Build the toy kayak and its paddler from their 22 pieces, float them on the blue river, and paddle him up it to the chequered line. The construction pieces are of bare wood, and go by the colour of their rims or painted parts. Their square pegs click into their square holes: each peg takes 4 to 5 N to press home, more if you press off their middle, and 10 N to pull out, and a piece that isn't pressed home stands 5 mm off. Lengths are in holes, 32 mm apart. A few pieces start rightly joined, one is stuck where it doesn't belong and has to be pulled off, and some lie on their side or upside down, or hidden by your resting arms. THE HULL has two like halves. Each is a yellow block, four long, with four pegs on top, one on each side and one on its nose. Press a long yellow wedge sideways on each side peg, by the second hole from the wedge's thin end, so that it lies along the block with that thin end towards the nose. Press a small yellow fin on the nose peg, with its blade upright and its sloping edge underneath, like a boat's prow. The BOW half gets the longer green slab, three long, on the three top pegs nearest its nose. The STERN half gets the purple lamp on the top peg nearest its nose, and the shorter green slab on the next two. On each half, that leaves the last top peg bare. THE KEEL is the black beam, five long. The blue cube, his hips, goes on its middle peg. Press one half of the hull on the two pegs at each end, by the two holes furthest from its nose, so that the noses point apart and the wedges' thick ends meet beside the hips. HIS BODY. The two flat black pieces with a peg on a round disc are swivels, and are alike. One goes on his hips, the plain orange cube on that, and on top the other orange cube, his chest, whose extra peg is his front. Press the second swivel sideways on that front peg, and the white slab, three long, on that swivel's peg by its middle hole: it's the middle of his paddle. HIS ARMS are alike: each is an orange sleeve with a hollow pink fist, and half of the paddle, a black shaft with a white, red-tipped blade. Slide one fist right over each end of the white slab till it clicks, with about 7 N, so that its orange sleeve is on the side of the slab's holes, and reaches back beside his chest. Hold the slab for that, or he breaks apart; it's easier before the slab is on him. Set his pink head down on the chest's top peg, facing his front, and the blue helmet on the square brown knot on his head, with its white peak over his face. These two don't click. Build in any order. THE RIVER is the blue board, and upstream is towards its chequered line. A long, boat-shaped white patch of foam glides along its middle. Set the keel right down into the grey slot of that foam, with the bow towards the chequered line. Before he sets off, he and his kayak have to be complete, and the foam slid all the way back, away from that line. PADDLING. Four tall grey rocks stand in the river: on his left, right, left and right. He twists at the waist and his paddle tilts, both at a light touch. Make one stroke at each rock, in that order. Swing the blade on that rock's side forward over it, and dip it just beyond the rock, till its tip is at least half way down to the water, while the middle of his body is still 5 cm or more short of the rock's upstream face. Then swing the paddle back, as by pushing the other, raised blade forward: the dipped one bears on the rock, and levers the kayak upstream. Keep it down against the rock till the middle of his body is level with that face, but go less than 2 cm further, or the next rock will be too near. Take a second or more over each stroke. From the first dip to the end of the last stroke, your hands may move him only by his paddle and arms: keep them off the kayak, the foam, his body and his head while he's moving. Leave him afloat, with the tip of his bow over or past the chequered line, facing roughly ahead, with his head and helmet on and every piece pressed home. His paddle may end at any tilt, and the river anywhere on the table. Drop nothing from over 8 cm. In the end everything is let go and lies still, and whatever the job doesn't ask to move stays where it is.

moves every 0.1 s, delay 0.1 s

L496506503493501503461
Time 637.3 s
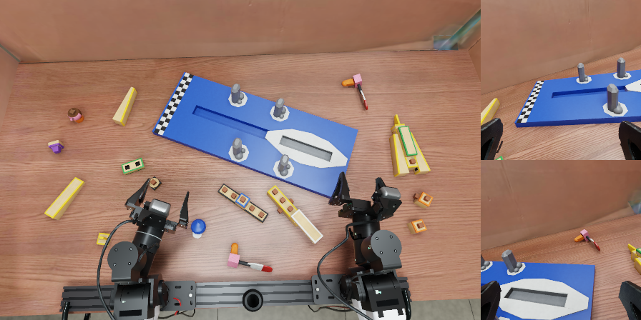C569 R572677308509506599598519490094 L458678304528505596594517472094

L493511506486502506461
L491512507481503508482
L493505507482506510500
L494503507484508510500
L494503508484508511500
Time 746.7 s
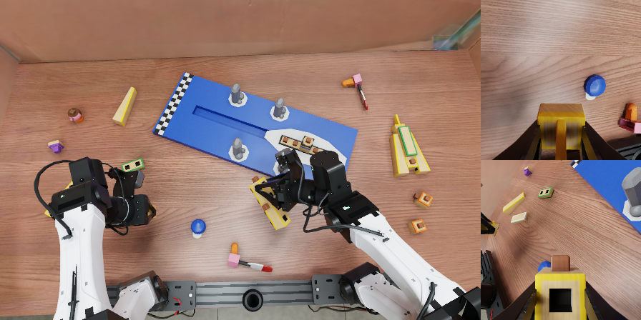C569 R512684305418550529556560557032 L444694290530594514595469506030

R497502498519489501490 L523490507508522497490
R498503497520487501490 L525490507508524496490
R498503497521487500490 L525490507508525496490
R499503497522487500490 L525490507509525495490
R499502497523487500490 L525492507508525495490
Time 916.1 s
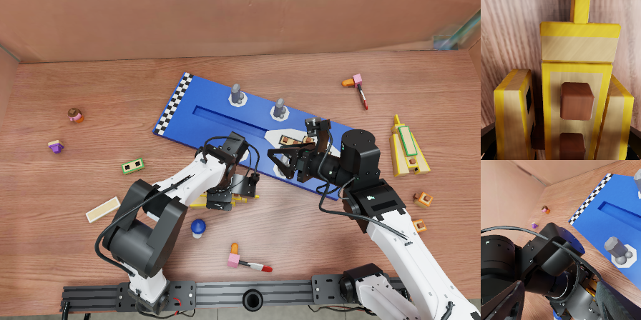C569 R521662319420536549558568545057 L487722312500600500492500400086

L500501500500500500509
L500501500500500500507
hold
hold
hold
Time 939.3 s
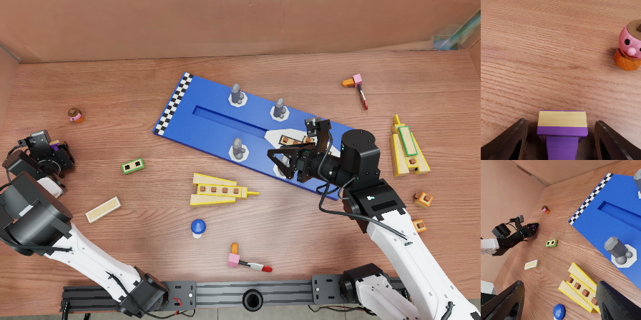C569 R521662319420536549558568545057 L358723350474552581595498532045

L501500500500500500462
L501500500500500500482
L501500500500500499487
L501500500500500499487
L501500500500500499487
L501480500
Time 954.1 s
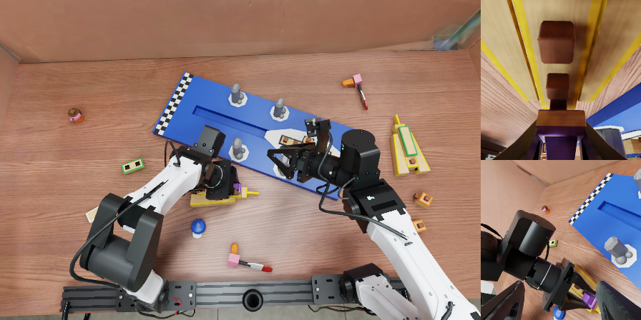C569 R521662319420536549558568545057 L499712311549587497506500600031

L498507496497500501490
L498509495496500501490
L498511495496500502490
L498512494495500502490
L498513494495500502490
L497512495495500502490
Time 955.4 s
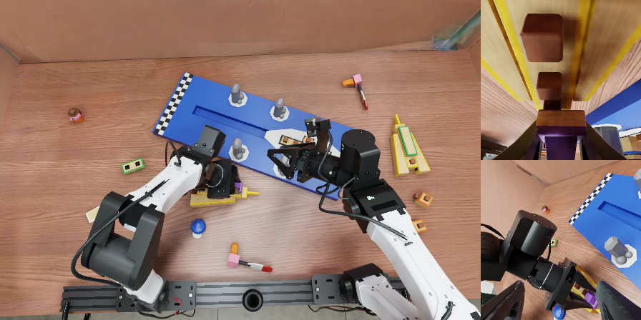C569 R521662319420536549558568545057 L500713312551586497506500600031

L475545481491499516490
L475545481491499516490
L474545481491499516490
L474545481491499516490
L480535485493500512490
L486525489495500508490
L492517492497501505490
L497509494498501502490
L496510494
L496510494
L496510494
L496510494
L495510494
L495510494
L496510494
L496510494
L496510494
L496510494
L496510494
L496504495499501502490
L496497496
L497491498501501501490
L498484501
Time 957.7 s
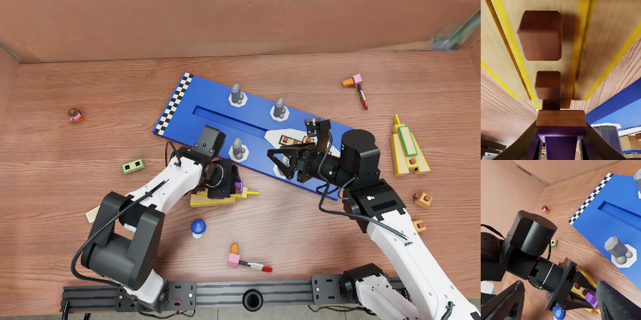C569 R521662319420536549558568545057 L500713311550586496505501600031

L500482503503501500490
L502480506504502499490
L503484507505502498490
L503488506504502498490
L502492504503501498490
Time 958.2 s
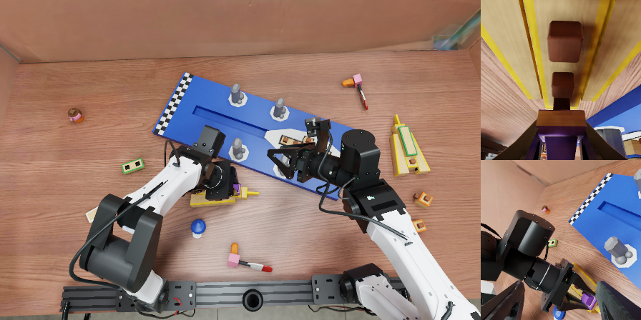C569 R521662319420536549558568545057 L499712310548587495505503600031

L502495502
L501498501501501499490
L500499499
hold
hold
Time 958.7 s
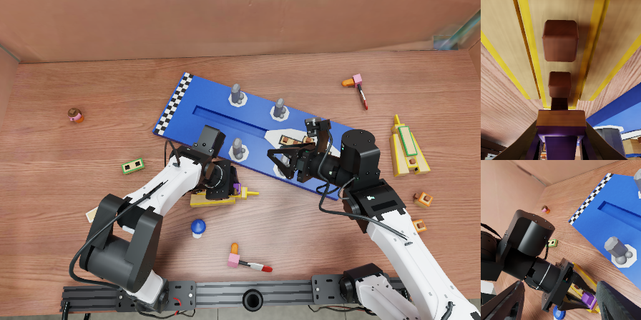C569 R521662319420536549558568545057 L499712310548588495506502600031

hold
hold
hold
L501498500
L501498500
L501498500
L501498500
L501498500
L501498500
L501498500
L501498500
L501498500
L501498500
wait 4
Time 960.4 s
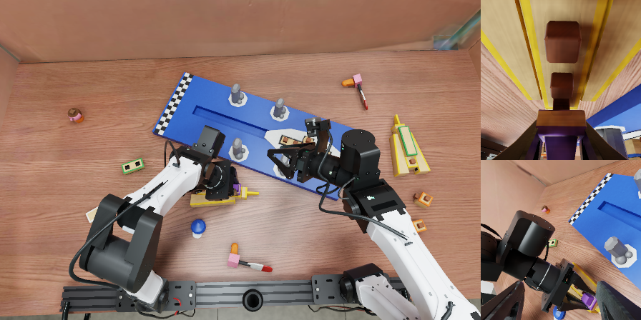C569 R521662319420536549558568545057 L499712310549587495506502600031

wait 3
L500501500
L500502500
L500504500500501501490
L500505500
L500506500
L499507499498501501490
L499509499
L499510498497500502490
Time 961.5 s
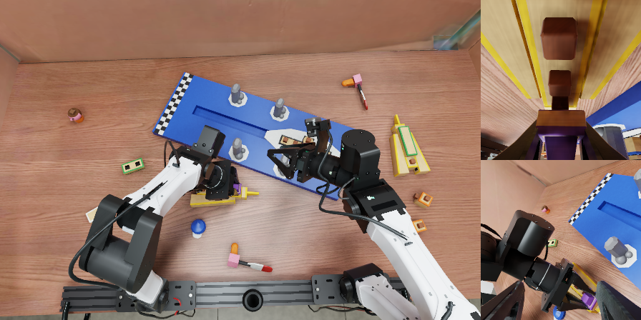C569 R521662319420536549558568545057 L499712310549587496507501600031

L499512498496500502490
L498514497496500502490
L498515497495500502490
L498515497495500502490
L498515497495500502490
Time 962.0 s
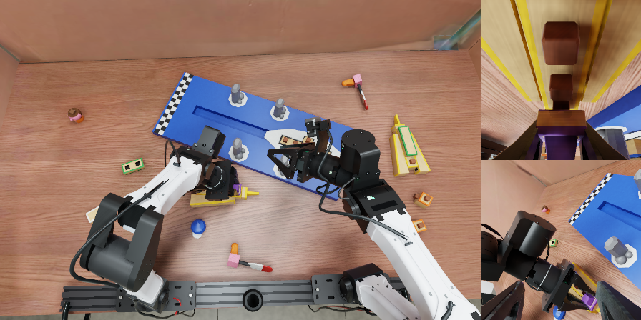C569 R521662319420536549558568545057 L499713310549587494508502600031

L498515497495500503490
L494521495495499505490
L490526494495499507490
L485533491495498510490
L482535491496497512490
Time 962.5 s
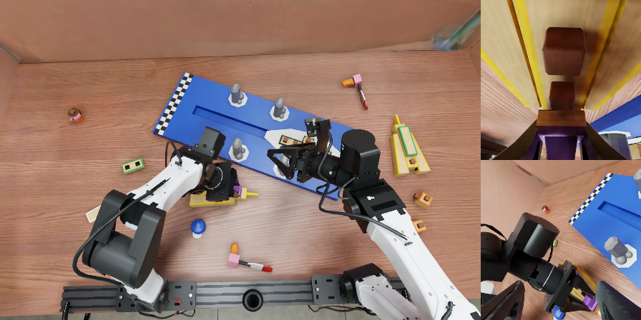C569 R521662319420536549558568545057 L499715309549587493508503600031

L480536489495497513490
L478538488493497515490
L478537487493497515490
L478537487493497515490
L478537488493497515490
L479536488493497515490
L484527492495498511490
L490518496497498507490
L495509499499499503490
L501500503501499500490
L501500503
L500501503
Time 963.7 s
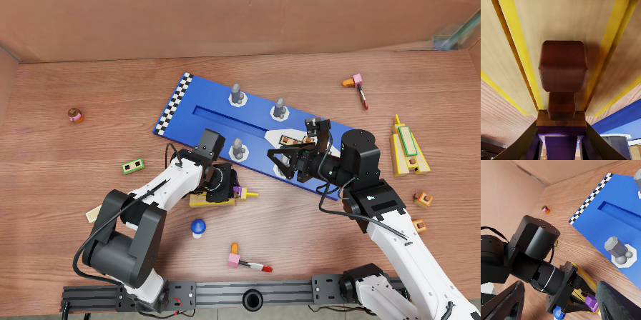C569 R521662319420536549558568545057 L499715310549587495508502600031

L499501502
L500501502
L500501502
L500501502
L499501502
L499501502
L499501502
L499501502
L499501502
L499501502
L499501502
L499501502
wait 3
L500501501500500501527
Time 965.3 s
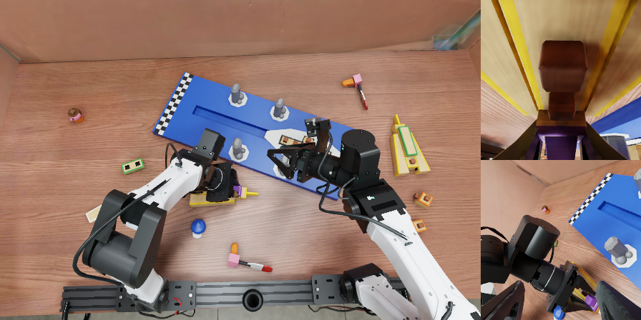C569 R521662319420536549558568545057 L499715310549587495507502600031

L500501501500500500527
L500500501500500500517
L501500500
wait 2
L502482504502500499500
L504463508504500498500
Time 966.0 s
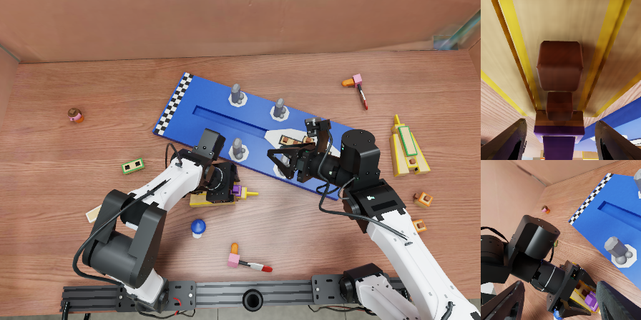C569 R521662319420536549558568545057 L499715310549587495506502600056

L502447510505501498500
L500441511506502498500
L484462511506508501531
L470484514507514504531
L465499515508516505514
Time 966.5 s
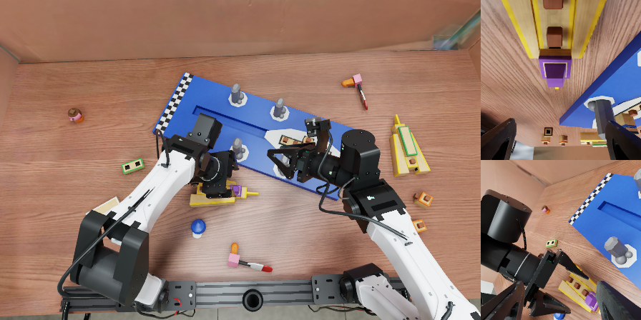C569 R521662319420536549558568545057 L494697313548588497511498599087

L463505515508520506500
L461509514507522507500
L463510513507521507500
L461509513508522507500
L459509513507523508500
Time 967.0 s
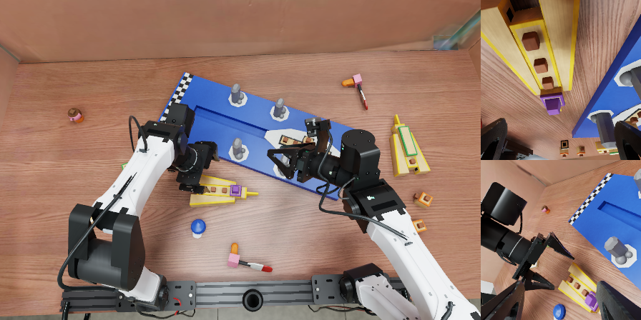C569 R521662319420536549558568545057 L479699317540592494530493595087

L461509513506522508500
L460510513506523508500
L458511512506523508500
L459510512505522508500
L458510511505522508500
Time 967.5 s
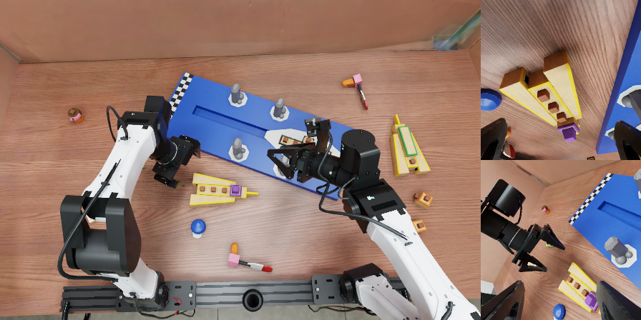C569 R521662319420536549558568545057 L464701321531595494549490587087

L456510512505523509500
L458510510504522508500
L457510510503522509500
L456510510503523509500
L459510510503522508500
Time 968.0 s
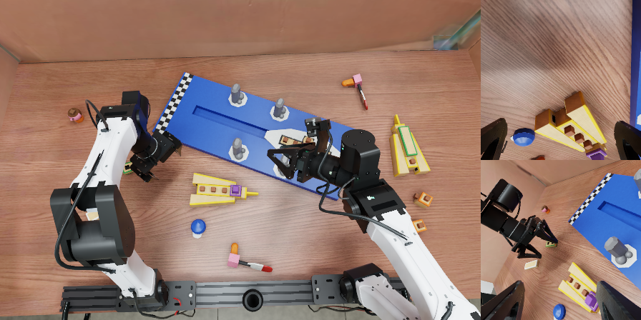C569 R521662319420536549558568545057 L448703325520598495567490573087

L457510509503522508500
L456511510503523509500
L458510509502521508500
L458511511502522509500
L460510511502521508500
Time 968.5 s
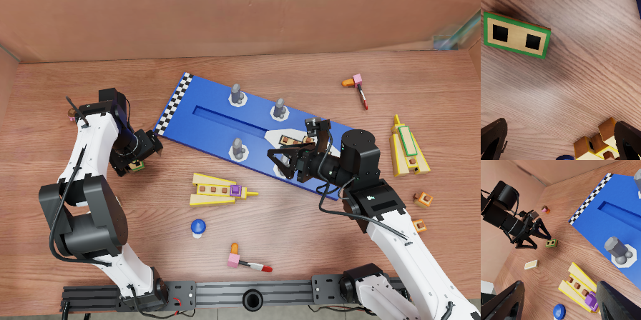C569 R521662319420536549558568545057 L431705329509600497583494555087

L463510510502519507500
L469509507501516506500
L481508505500512504500
L489507503499509502500
L492512503499507502500
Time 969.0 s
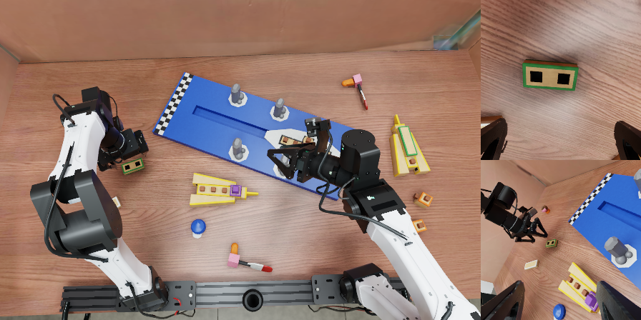C569 R521662319420536549558568545057 L423706331503600500590497544087

L491516503499505502500
L491520501498505501500
L492522496496504500500
L493523494495504500500
L494522493495504500500
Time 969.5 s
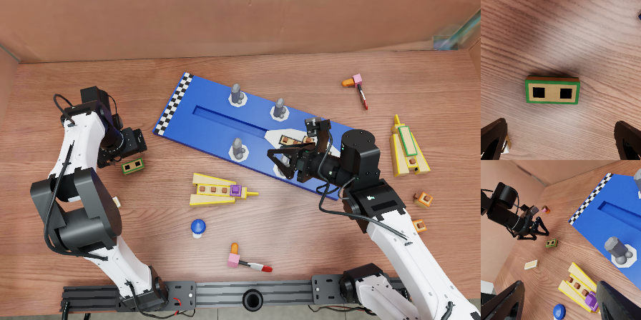C569 R521662319420536549558568545057 L421709334501600503592498540087

L495522494496504500500
L495522493496503500500
L495520493495503500500
L496517492495503500500
L497514493495502500500
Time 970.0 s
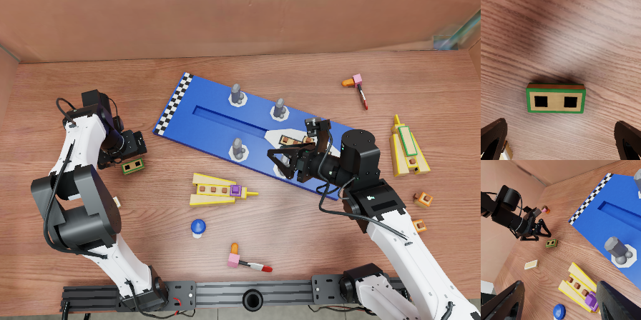C569 R521662319420536549558568545057 L420711334500600503592498539087

L497513493495502499500
L497513493495502499500
L498513493495502499500
L498512494496502499500
L498512494496502499500
L498512494496502499500
L498512494496502499500
L498512493496502499500
L498512494496502499500
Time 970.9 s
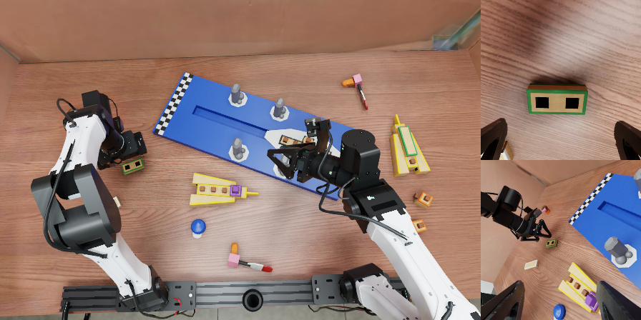C569 R521662319420536549558568545057 L420712333501600503592499539087

L498510494496502499500
L499509495497502500500
L499508496497501500500
L499508495497501500500
L499508496497501500500
L499508496497501500500
L499508496497501499500
L499508496497501499500
L499508496497501499500
L499507496497501500500
L499507496497501499500
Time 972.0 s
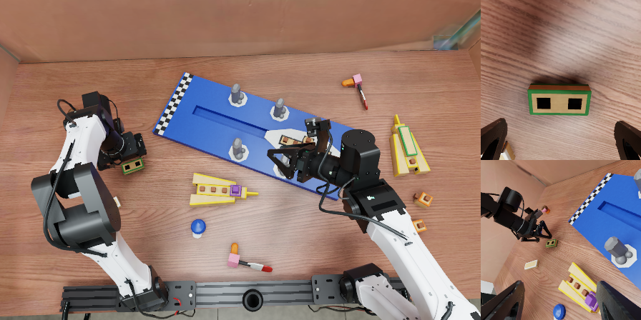C569 R521662319420536549558568545057 L420713333501600501592499538087

L499506496
L499505497
L500504498
L500504497
L500504497
L500514497
L501522497499501500500
L501525495
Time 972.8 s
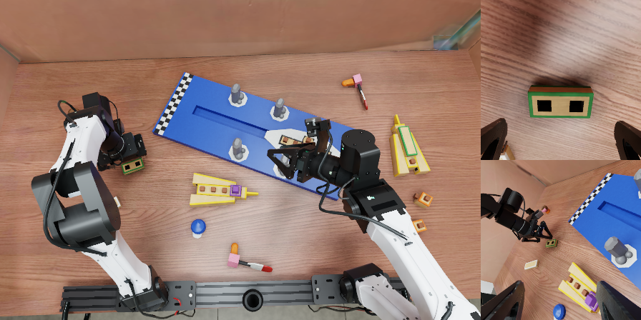C569 R521662319420536549558568545057 L419716333500600502592499538087

L505518495497502500500
L508510498498503500500
L506509499
L503512498499501500500
L502513497
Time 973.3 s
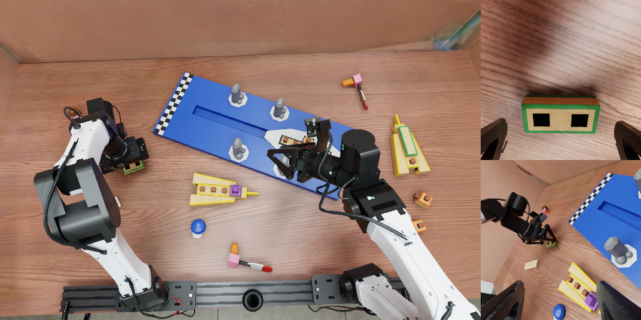C569 R521662319420536549558568545057 L419720333500600502592499538087

L501514496
L501514496
L501514496498500500500
L501512496
L501509496
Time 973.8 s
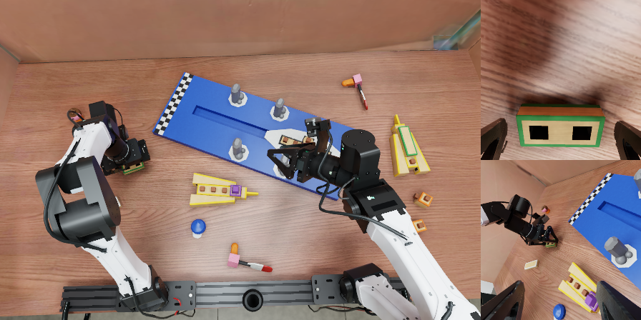C569 R521662319420536549558568545057 L420723333500600502592499538087

L501507496
L501506497
L501506497
L501506497
L501506497
L501505497
L501506497
L501506497
L501505497
L501505497
L501506497
L501506497
L501506497
L501506497
L501506497
L501505497
L500502498
L500500500
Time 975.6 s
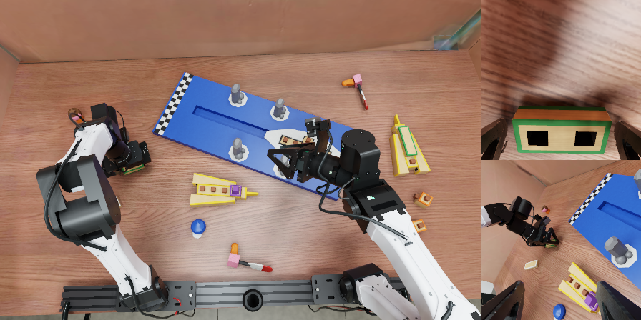C569 R521662319420536549558568545057 L420725332501600501592499538087

hold
hold
R500499501493502502494 L500500500500500500462
R500499503486503504494 L501500500500500500462
R500497505480504505500 L500500500500500500482
R499491507479505507500 L501500500500500500487
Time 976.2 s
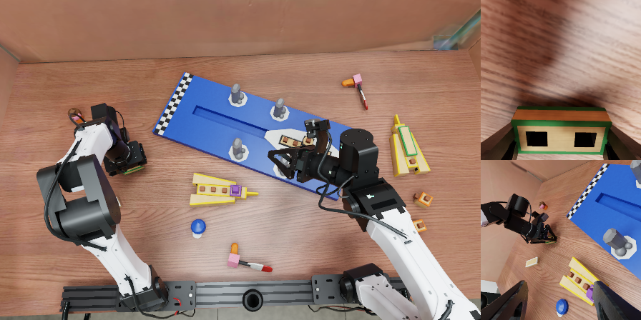C569 R520664319421542544558575532052 L420725332500600501592499538063

R498489506479505508500 L501500500500500500487
R500489507478506508500 L500500500500500500487
R500490507479505508500 L500485500
R500491507481505508500 L501470500
R500491505485504507500 L499462504
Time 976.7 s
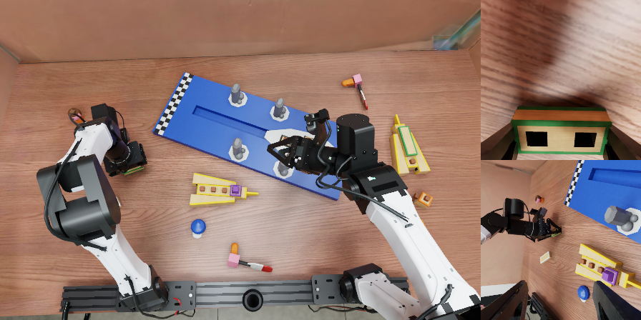C569 R520663321421548537555583508052 L421724329502600496592500538063

R500491505483504507500 L506452513510502498490
R500491506482505507500 L515447514515503495490
R500491506486504506500 L517452512514504495490
R500491505485504506500 L528459508516506490490
R500491505482504506500 L539467504517508486490
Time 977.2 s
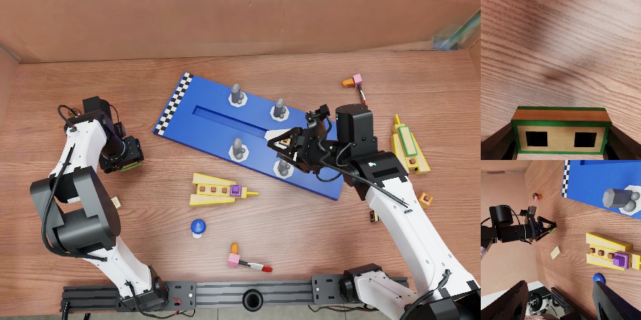C569 R520663321420553530550585483052 L424711330506600506593493536063

R500492506486504506500 L538473502514507487490
R500492507486504506500 L541471503516508485490
R500492506483504507500 L544470503518509484490
R500491506486503506500 L539473502515508486490
R500492506485504506500 L542469502516509485490
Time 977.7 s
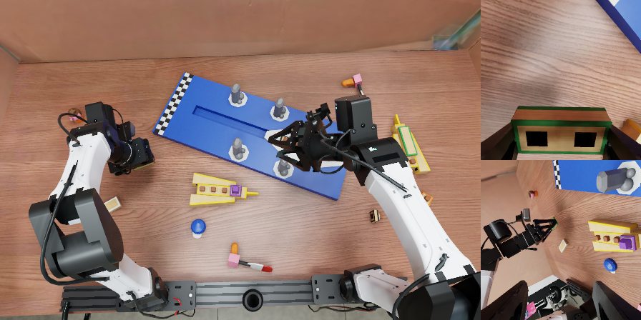C569 R520663323419554522545582463052 L436706330521596520593474528063

R500491505483504507500 L545469502518509484490
R500491506486504506500 L539472500515508486490
R500492506485504507500 L542469500516509484490
R500492505483504507500 L545469500517509483490
R500493505486504506500 L540472498514508485490
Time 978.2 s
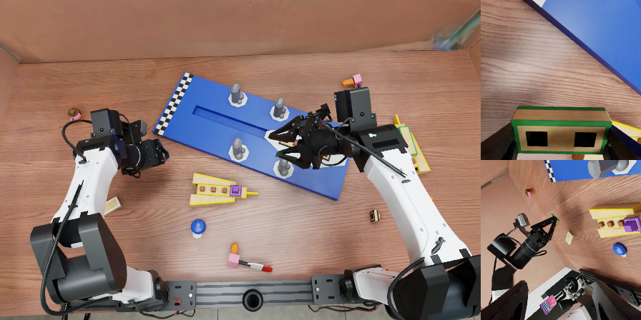C569 R520662323417554515539575446052 L447701330535588534590459515063

R500493505491503505500 L542469497514508483490
R500493504496502504500 L544468497516508482490
R500493504498501503500 L539471496513507484490
R491500505496501503500 L542469494513508483490
R481505507494502503500 L544468495515508482490
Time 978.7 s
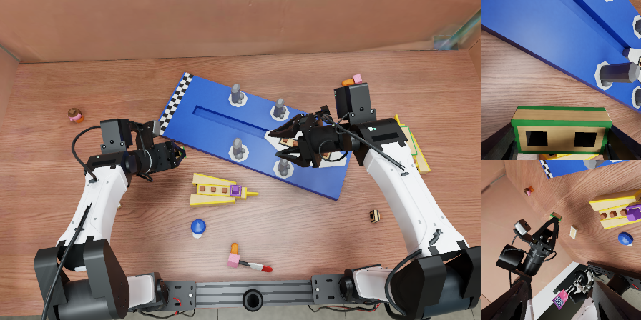C569 R519662325416552514535573441052 L461694331551573546583444497063

R482507506493502503500 L539471493511507484490
R488508500492501502500 L540470490511508483490
R496508500493502500500 L543469492513509482490
R498507500495501500500 L538472490510508484490
R498507500496500500500 L539472488509509483490
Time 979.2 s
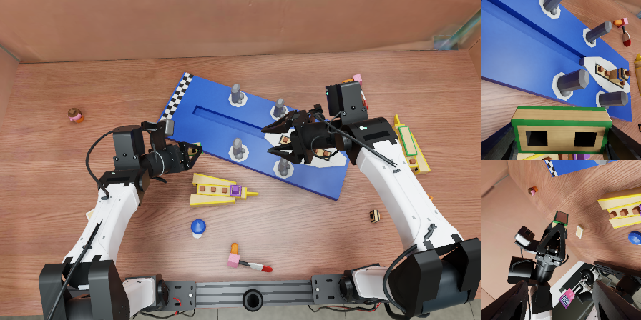C569 R516662326415551514533571438052 L473688331564556553573434482063

R498507500497500500500 L541470489511509482490
R498506499 L536474488508508485490
R498505499 L537475485507509484490
R498505499 L539472487510509483490
R498505499 L533476487507509486490
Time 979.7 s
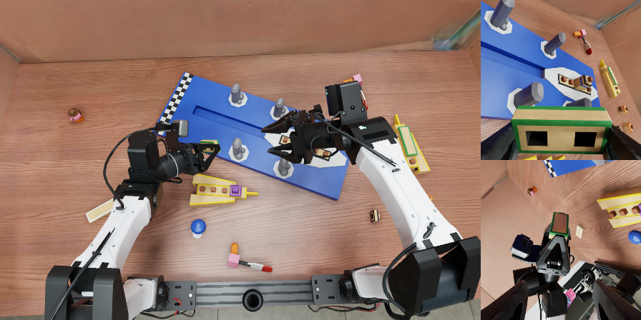C569 R516662326415551513533570437052 L488680330577531556558429461063

R498505499 L534480485505509486490
R498505499 L535480488508509486490
R499505499 L532485488505509488490
R499505499 L527493488500508490490
R499504499 L524492489501507491490
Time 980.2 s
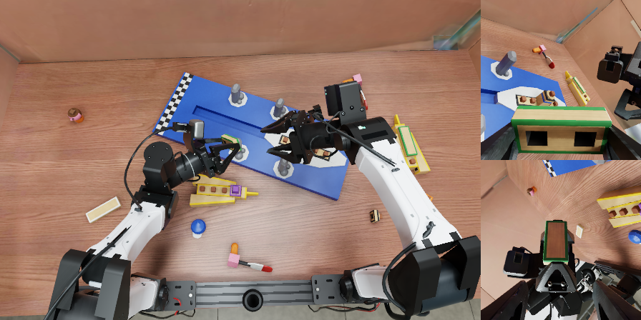C569 R516663326415552513533570436052 L498673329584513553545428447063

R499503499 L520493491501506493490
R500503499 L517495492500505495490
R500503499 L516494493501505495490
R500503499 L515493493502504496490
R500503500 L513495494501503496490
